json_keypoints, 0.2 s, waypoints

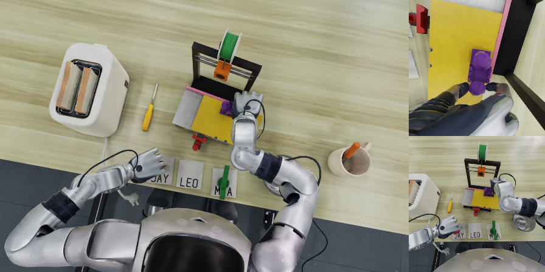R 346 -58 117, 1 6 -100, 100 2 2, 23, tips -4 77 133, -2 114 132, -11 81 86, -26 81 86, -39 85 77. L 144 145 64, -1 2 -100, 50 -87 -2, 45, tips 0 69 136, -1 128 135, 12 82 88, 27 82 88, 40 86 80. Camera 132 14 819, 17 1 -98, 19 -98 2
{"right": {"points": [344.2, -65.7, 237.0, 324.4, -58.6, 116.9, 367.6, -57.6, 117.6], "thumb": [-4.3, 77.1, 133.5], "index": [-2.2, 114.1, 132.1], "middle": [-11.4, 80.6, 86.4], "ring": [-26.4, 81.4, 85.8], "little": [-39.3, 84.8, 76.7]}, "left": {"points": [145.2, 142.9, 183.5, 160.0, 117.0, 62.8, 127.7, 173.1, 64.2], "thumb": [0.1, 68.6, 135.7], "index": [-0.9, 128.1, 135.0], "middle": [11.7, 81.8, 88.1], "ring": [26.8, 82.0, 88.2], "little": [40.1, 85.9, 79.5]}}

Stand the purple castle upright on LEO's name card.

{"right": {"points": [343.7, -66.2, 242.2, 334.4, -58.5, 122.4, 354.4, -58.2, 122.6], "index": [-2.3, 113.9, 132.1]}, "left": {"points": [152.2, 146.1, 225.8, 168.0, 117.8, 105.2, 133.2, 177.3, 106.5], "thumb": [0.2, 69.0, 135.6], "index": [-0.9, 127.9, 135.0]}}
